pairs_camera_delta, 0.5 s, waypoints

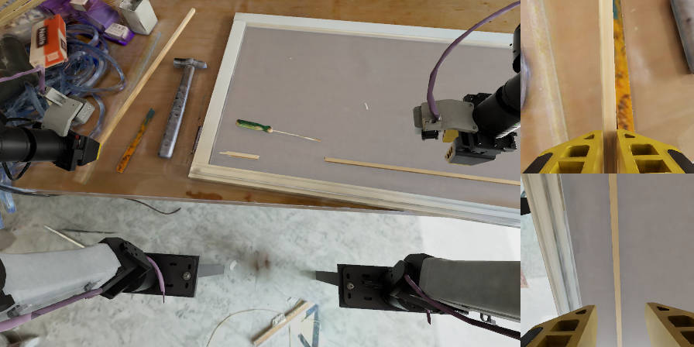R 352 -49 451, 3 36 93, 15 -92 35, 32. L -362 -57 531, 21 -8 97, 93 33 -17, 9. Camera 545, -4 -35 -93

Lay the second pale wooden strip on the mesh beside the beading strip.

R: position x=+0 y=+0 z=+0 grip=+1 | L: position x=+201 y=-51 z=+0 rotation rx=+1.3 ry=+11.3 rz=+29.0 grip=-9
